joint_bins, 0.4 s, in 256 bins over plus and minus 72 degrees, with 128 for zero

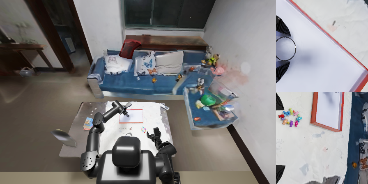R joints 23 -15 -14 -159 -40 80 -14, 361 -224 123, 77 14 -62, 17 -99 -1, 94. L joints -83 14 -88 -55 61 64 -19, 602 61 46, 20 -24 -95, -77 -64 0, 49. Camera -102 -52 1259, 67 -2 -74, -1 -100 2

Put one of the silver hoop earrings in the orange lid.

128 128 128 128 128 128 128 255 130 127 127 130 127 126 128 96
